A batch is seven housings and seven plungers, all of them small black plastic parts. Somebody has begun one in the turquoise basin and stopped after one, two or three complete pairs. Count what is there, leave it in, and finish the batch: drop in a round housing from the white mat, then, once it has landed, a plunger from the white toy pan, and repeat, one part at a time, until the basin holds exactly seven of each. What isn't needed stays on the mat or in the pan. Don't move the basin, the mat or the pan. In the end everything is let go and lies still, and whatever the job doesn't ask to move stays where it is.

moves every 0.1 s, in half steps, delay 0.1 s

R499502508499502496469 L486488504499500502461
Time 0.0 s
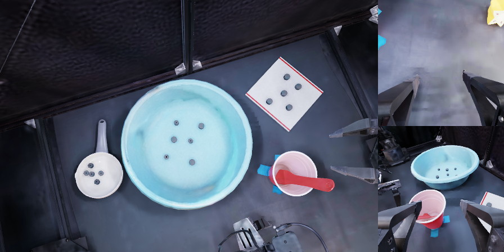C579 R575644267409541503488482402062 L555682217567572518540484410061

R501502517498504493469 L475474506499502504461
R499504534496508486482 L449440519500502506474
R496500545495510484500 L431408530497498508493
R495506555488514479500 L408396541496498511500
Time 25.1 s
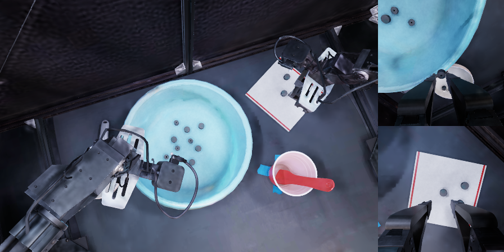C579 R568672310476596512445497417029 L468659258500600499478499403012

R508522503496502494500 L514482509506500494490
R508516503 L511484506506500496490
R506508502 L509486505
R502504501 L506490502
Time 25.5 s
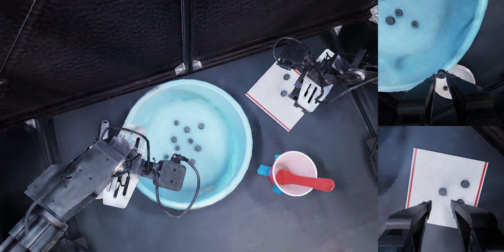C579 R568675310478597511444497417029 L469658259502600500478501402012

L502494501
hold
hold
hold
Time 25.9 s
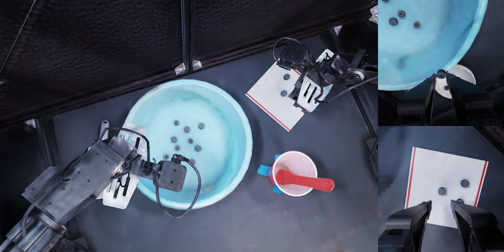C579 R569675310479597510444497417029 L470657259503600502478502403012

hold
R496510505 L517506506
R494522506 L534510511
R491532508 L562536516
R491540508 L581560522
R492536506 L587586522
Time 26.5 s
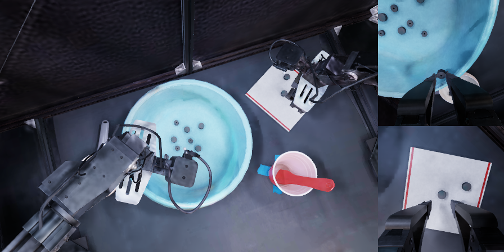C579 R567679311479597510444497417029 L477660262503600503479503402012

R496532505 L587600524
R497524501 L568600518
R499518502 L548594514
R502510501 L525572506
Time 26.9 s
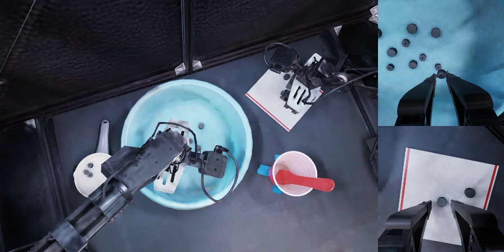C579 R566684312479597511444497417029 L491675266503600502478503403012

R503506499 L509556503
R503502499 L501534498
R503502497 L496522494
R505502497 L492516493497500503514
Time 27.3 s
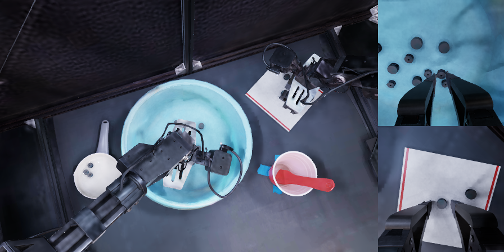C579 R566685312479597511444497417029 L494682267504600503478504403012

R503502499 L490514491496502505511
L490512491497502503508
L494510492
L497504495
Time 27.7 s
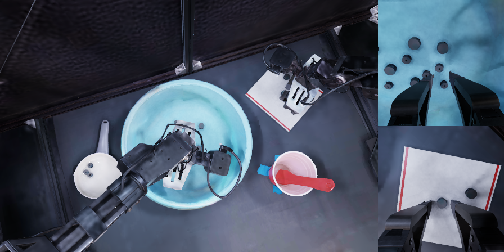C579 R566685312479597510444497417029 L494684267504600502478503403021

L497504497
R500500500500500500479 L498482499
R500498500502500501479 L498462499
R500498500500500500489 L476428496500508500500
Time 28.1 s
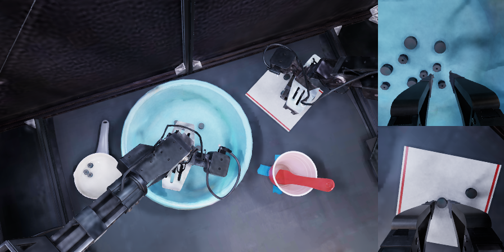C579 R566685312479597510444497417018 L493684265502600501478501403021

R500500500500500500494 L458396499503512497500
R505488497500500500494 L430380496504516495500
R506474496500500500494 L403382493503516497500
R505452491 L380410488503516499500
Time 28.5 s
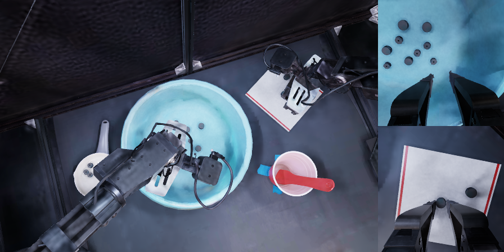C579 R567685312479597510444497417015 L485669263502600500468501405021

R496434488501498503490 L365436481503516499500
R465424478501494503490 L360484479501518498500
R432416469503492505490 L358520478500518500500
R401410455503488505490 L363548480500516500500
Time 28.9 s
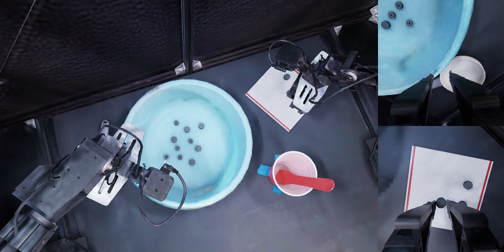C579 R565675308480598509445496417015 L459661260503600500454501411021

R386404450503488505490 L370564478500514500500
R377412445503486503490 L392568481502510501500
R376422442501486503490 L414568486500508500500
R383442445501486503490 L450558492
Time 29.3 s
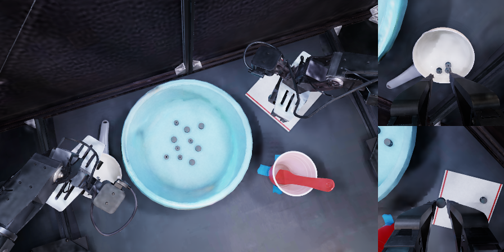C579 R549662301479597508450496414015 L441670257503600500447502415021

R394456450501488503490 L474550496
R420474461503492503490 L489534496
R439484469503494503490 L492518497
R461488483 L494510498
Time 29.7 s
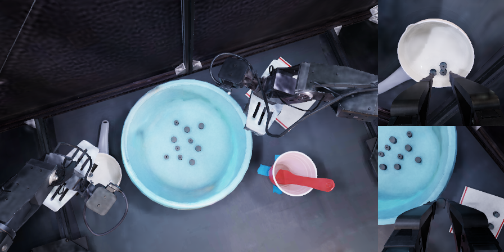C579 R533658293479598507455497411015 L437677256504600501445503416021

R475486492 L494508498
R485486495 L492508497
R485486495 L492508497
R485486495 L497504497
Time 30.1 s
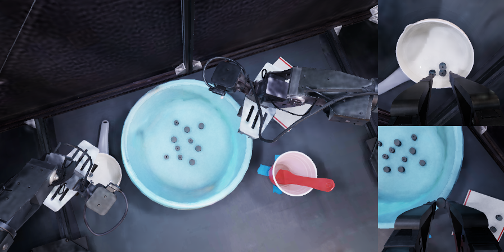C579 R532658293479598507455497411015 L437678256503600501446502416021

R485486495 L496502499
R491490495
R495496496
R497496497
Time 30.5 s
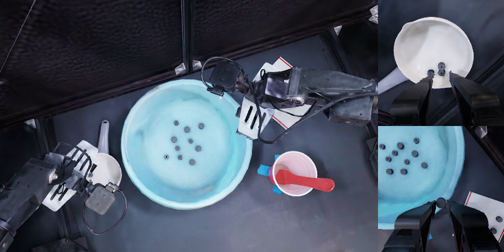C579 R530656292478597508456497410015 L437678256503600500446502416021

R498496499
R498496499
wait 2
R488504492 L500504500496504501500
R474506483500498500490 L499508504491508501500
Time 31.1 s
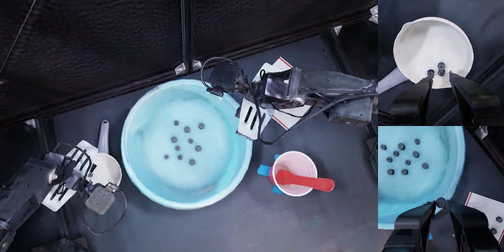C579 R530656292477597508456497410015 L436678256503600499446501416021

R449522464498494499490 L496512507485512501500
R430532452498490499490 L494512511481514500500
R416550443500488500490 L497516509483512501500
R411564437500486500490 L497522508487510500500
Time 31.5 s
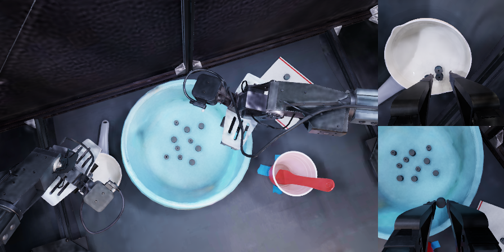C579 R520660286477597507459497409015 L435681256502599489439492421021

R411570439500486500490 L501524504494506500500
R413572444500488500490 L501522504
R433568459500490500490 L501518504
R451564469499492502490 L502514501
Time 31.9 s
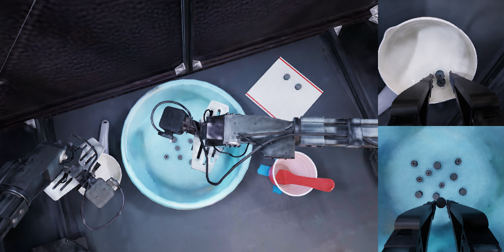C579 R505672276477597505467497406015 L435685256501599484437488423021

R473550485 L501508498
R486538498
R494518500
R500508500
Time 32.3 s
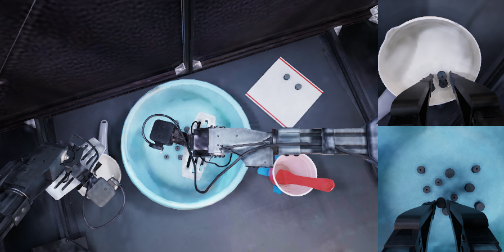C579 R501681273477597504469497405015 L435687256501599485437489423021

R502502501500498500516
R502500501500498500516
R501500503500498500512
R504502501
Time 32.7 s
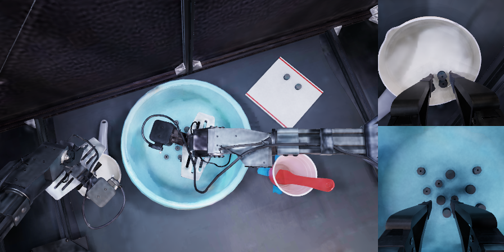C579 R500682273476597504469497405029 L435687256501599485437489423021

hold
hold
R505502504
R502482501 L501502498500500500485
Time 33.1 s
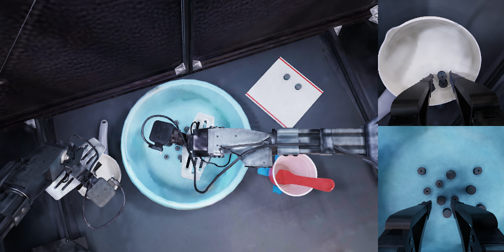C579 R500682273476597504470497405029 L435687256501599485437489423021

R502466501501502498500 L501500498500500500485
R523436514500506500500 L499500496497500501492
R537410527501508504500 L501500498500500500495
R564394542500512506500 L500492500500500500495
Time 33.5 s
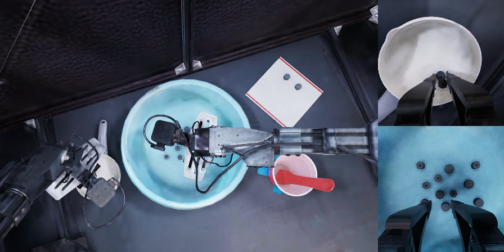C579 R503678273479598504470498405029 L435687256501599485437489423013

R584398557501516504500 L501484503500500500495
R598406566499520504500 L500472506
R607416567499520502500 L502458513
R613438567499520502500 L511444523506494500490
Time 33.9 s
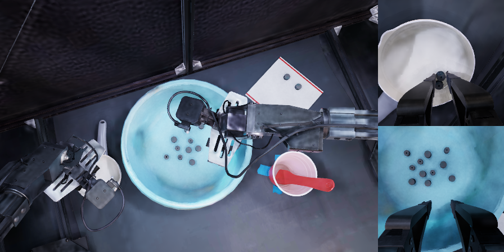C579 R520661282478597506461497408029 L435685255501598482437486424013

R617454566499520502500 L518436527509492499490
R620478569499520502500 L534430532511488499490
R622492570501520503500 L546426532511486499490
R623514568500518500500 L560420535511484499490
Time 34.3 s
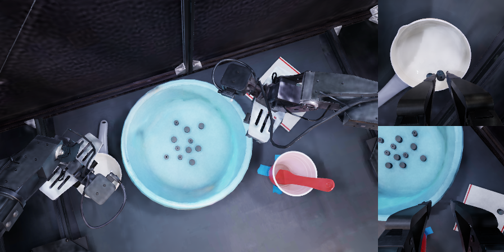C579 R540656293478597509451496413029 L439675257501599484443487419013

R622526565500518500500 L567414535511482499490
R618536564500518500500 L574414537513478500490
R617544562500518500500 L580414539513478498490
R613550558500516500500 L584432540513480498490
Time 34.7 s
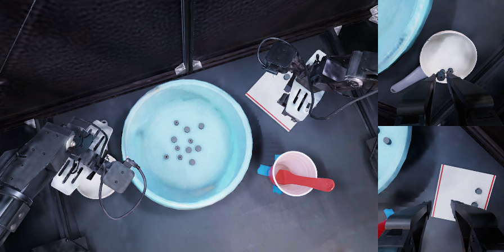C579 R558660303478597511444497417029 L448665261501599487453489412013

R611550560500516500500 L582450540511480497490
R589552548499514497500 L573476535509484499490
R571554540499512497500 L563488531509486499490
R538550525498508499500 L548496526509490499490
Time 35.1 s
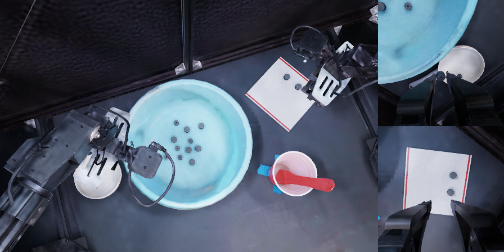C579 R575668312479597513438497422029 L460659266502600491464492407013

R516546516498506499500 L539496523508492496490
R504536506 L525492519508496496490
R504526501 L518488516508498496490
R506518500 L515486513508500496490
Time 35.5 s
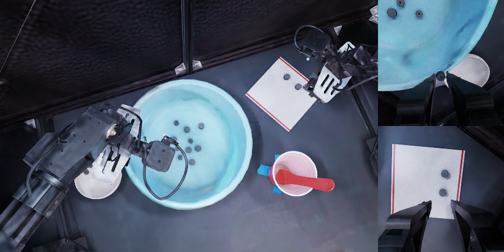C579 R578673315478597514436497423029 L465661268502600492468493406013

R507516498 L513484511505500497490
R506514500 L511484510505500497490
R507516498 L511484510505500497490
R506512500 L508488507
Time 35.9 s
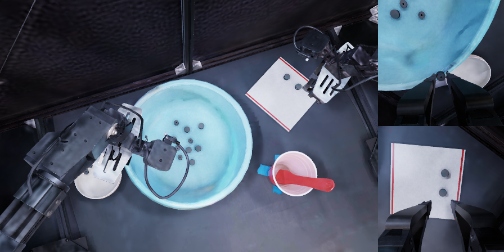C579 R578674315479597514436497423029 L466660268502600494468495405013

R504506501 L504492506
R502504501 L503494503
L501496503
hold
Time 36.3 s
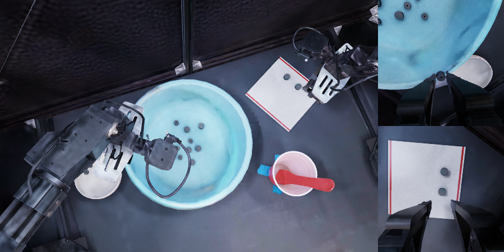C579 R579675315480597513436497424029 L466660269503600495468496405013

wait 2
R499510504 L513504504503496499490
R496522505 L525506513503494499490
R494534506 L544532519504490501490
R493540508 L556560523504484501490
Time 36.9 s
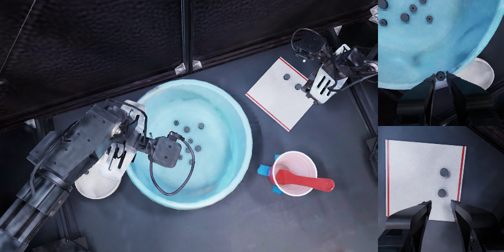C579 R578677315480597513435497424029 L469660270504600497471498404013

R494538506 L560582522504480501490
R494530504 L560592524506478502490
R495522503 L544590519506482502490
R497516501 L531582514504486501490
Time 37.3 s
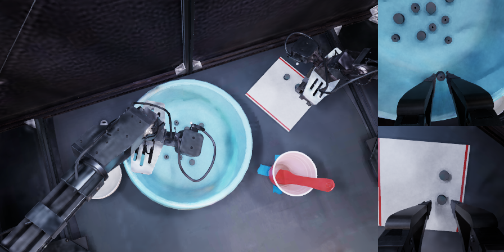C579 R577683316480597513435497424029 L480673274503600500483501401013

R500510500 L515562507502492501490
L502552501
L495532496
L494520494
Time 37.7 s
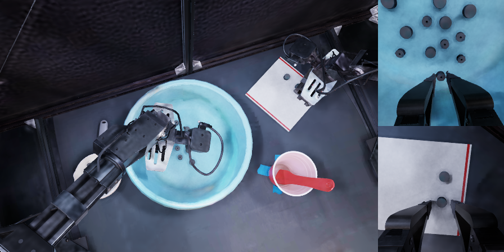C579 R577685317480597513435497424029 L483682276504600503488503401013

L494514494499500504514
L494514492497500503507
L492512493
L494508494
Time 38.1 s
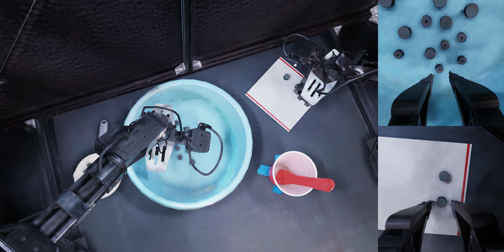C579 R577685317480597513435497424029 L483683276503600503489503401020

L495504496
L497504497
hold
R500500500500500500479 L500484500503496499500
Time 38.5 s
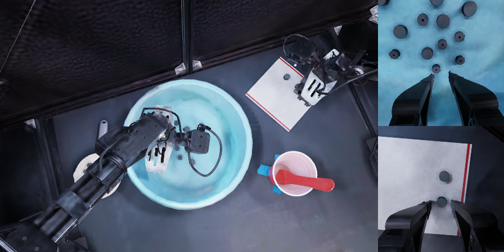C579 R577685317480597513435497424029 L483684275503600502489502401019

R500498500500500500479 L499468502503490499500
R498498499500500500489 L494440500507474498500
R500498500500500500495 L485416499511460497500
R501490498500500500494 L478406497514450496500
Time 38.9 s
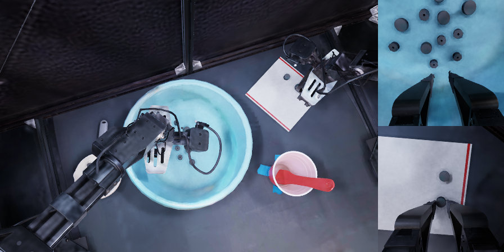C579 R577685317480597513435497424015 L482680274502600503499503400019

R503482499500500500494 L469410492514446496500
R504466495 L461418491513444498500
R504452495 L456420492513442498500
R485444489501496503490 L449432489513440498500
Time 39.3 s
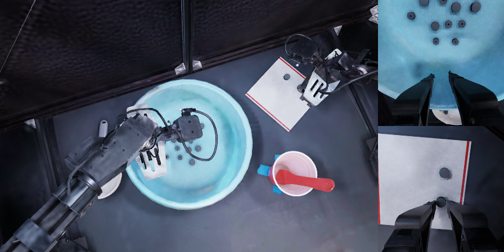C579 R578683315481597512435497424015 L478666272500599510532509406019

R464442482503496503490 L443440488514440496500
R437440473503492503490 L435458487513440498500
R419438465503490505490 L429472485513440498500
R406436461503488505490 L425494484513440498500
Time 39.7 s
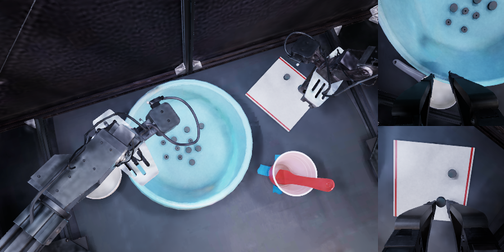C579 R572674311481598511437496422015 L468658269496598517568515428019

R398434458503488503490 L428506483513440498500
R395440453501486503490 L432518484513440498500
R394442450501486503490 L432526484513442500500
R394444450501486503490 L432534482513442500500
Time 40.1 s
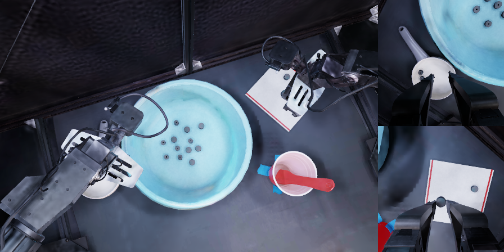C579 R556665304480597510443496418015 L457661265490597521589518459019

R392446450501486503490 L432538482513440500500
R396454451501486503490 L434544483513442500500
R400458452503488503490 L432548482513444500500
R414470459503490503490 L442552489511452499500
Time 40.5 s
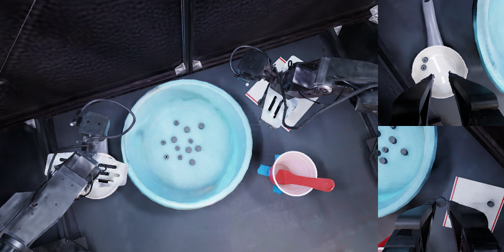C579 R542659297479597508449497414015 L448667262483596523598519490019

R424478462501490503490 L451552496510458501500
R440482472501492504490 L465544503508470501500
R454484479501496504490 L477542505503480503500
R470484484 L485526506501490503500
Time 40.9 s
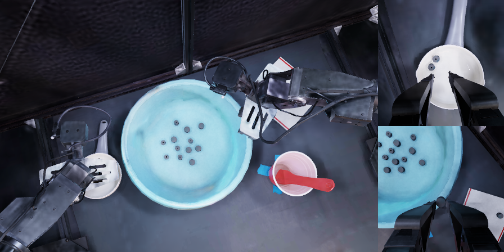C579 R531657292479598508453497412015 L441676262479595524597518516019

R478486489 L491514503
R484486491 L491508503
R486484491 L491506503
R486486491 L491504503
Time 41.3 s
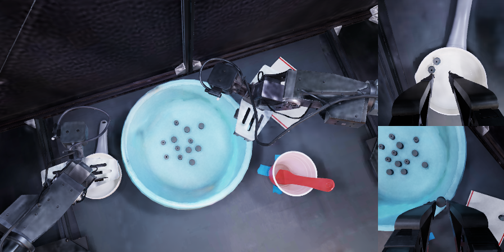C579 R530657291480598507454497412015 L441677262478595524597518516019

R487484494 L491504503
R492490493 L495502503
R495494496
R496494499
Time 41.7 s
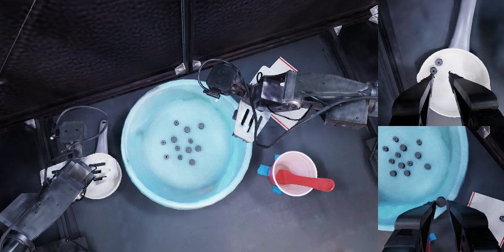C579 R529656291478597508454497411015 L440678262477595523597519517019

hold
hold
hold
R485506493 L497510503
R475518487500498500490 L494520504
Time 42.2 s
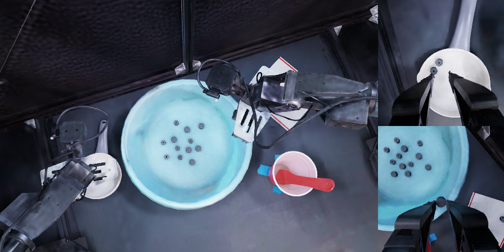C579 R528656290478597508454496411015 L440678262477595523597519517019

R452540474502492501490 L494532506
R432558465502490501490 L492538506
R421576459500488500490 L492534504
R418584456500486500490 L492528504
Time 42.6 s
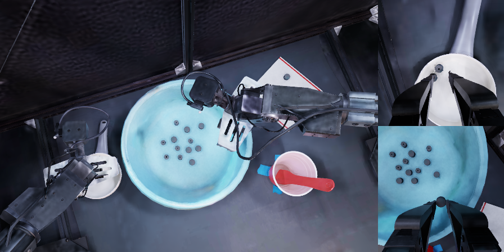C579 R517665285477597507458497409015 L438684264477595523597519517019

R435584466500488500490 L495520503
R453578476500490500490 L495516503
R474560489502492501490 L497508501
R489546496 L498504499
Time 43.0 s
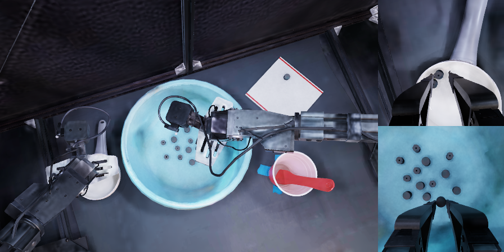C579 R509678280478597506463497407015 L438686264477594524597519517019

R496522501 L499504496
R500512500 L499502496
R504506499500498500516 L499502496
R504504499500498500516 L499502496
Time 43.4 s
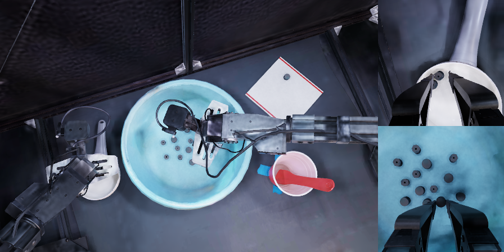C579 R507681280476597506463497407016 L438687265477594524597519517019

R506504500501498498512 L499502496
R508506501 L499502496
R508504501
R507504498
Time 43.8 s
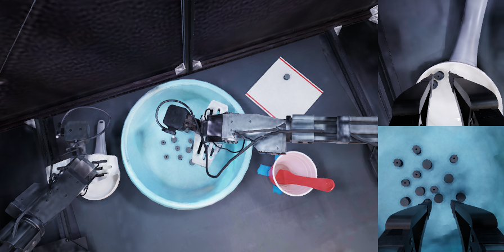C579 R507681280476597506464497407029 L438687265477594524597519517019

hold
R502480501 L500502500498500499487
R499462502 L500502500500500500487
R517428512 L503500499500500500493
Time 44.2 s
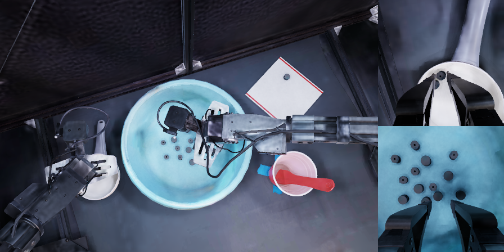C579 R509682280479598506464498407029 L437687264477594523596519518012

R530392523 L504502499
R553374538499502508500 L505492497
R575380554498504506500 L508480494
R595400569499506504500 L515460492499502497490
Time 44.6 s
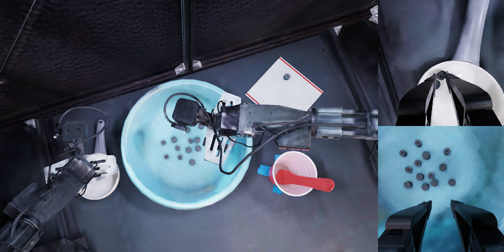C579 R515667282478597505467497406029 L437686264477595523596519519010

R607418571 L521442494
R613442573 L539426504500504494506
R615460574 L558416511500504494506
R603478563 L576406512499504491506
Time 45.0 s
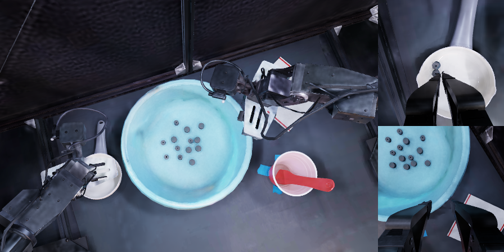C579 R533655294477597505466497406029 L440679261478596519596519519001

R500500500500500500500 L500500500500500500505
R500500500 L500500500500500500500
R498502493 L495498503
R508498507 L506484506
